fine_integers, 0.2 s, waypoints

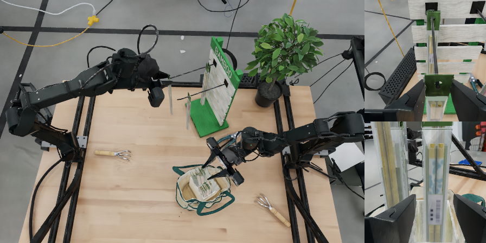R -99 -81 190, -55 82 -13, 83 56 0, 36. L 189 62 324, 35 -82 -45, -92 -39 0, 23. Camera -292 1 1032, 42 1 -91, 3 -100 0
-9905,-8079,19029,-8238,-15453,-7233,3600,18901,6163,32364,19020,-12552,11681,2330

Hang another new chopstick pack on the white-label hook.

-9905,-8079,19029,-8245,-15458,-7225,1260,18925,6072,32284,19043,-12543,11705,1255
